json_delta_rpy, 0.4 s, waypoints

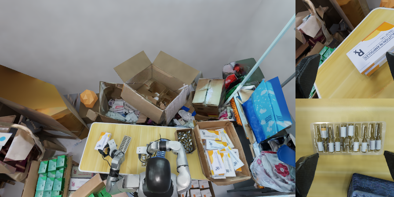R 210 70 78, -2 22 -98, 100 0 -2, 82. L 235 382 144, 46 81 -36, 66 -58 -48, 81. Camera -87 45 1249, 57 3 -82, 5 -100 0

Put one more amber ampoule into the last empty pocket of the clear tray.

{"right": {"position": {"x": 11.8, "y": 0.1, "z": 5.4}, "rotation": {"roll": -0.4, "pitch": -0.7, "yaw": -0.4}, "grip": 1.00}, "left": {"position": {"x": -0.1, "y": 0.2, "z": -0.2}, "rotation": {"roll": 0.0, "pitch": 0.1, "yaw": 0.1}, "grip": 1.00}}
